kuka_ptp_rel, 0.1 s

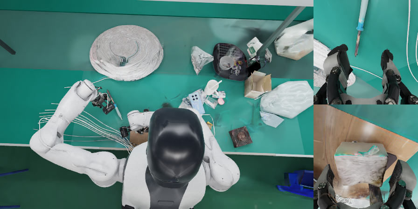R joints -12 -108 -22 -67 -23 -19 71, 277 157 32, 5 1 -100, 92 39 5, 109. L joints 11 -17 -6 -93 144 -54 53, 399 380 157, 5 -20 -98, -68 71 -18, 57. Camera 20 40 1330, 31 0 -95, 4 -100 1

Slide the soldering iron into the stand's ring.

R: PTP_REL {A1 1.27, A2 0.41, A3 1.22, A4 -2.23, A5 1.16, A6 0.78, A7 1.48}
R: GRIP(110.1)
L: GRIP(56.2)
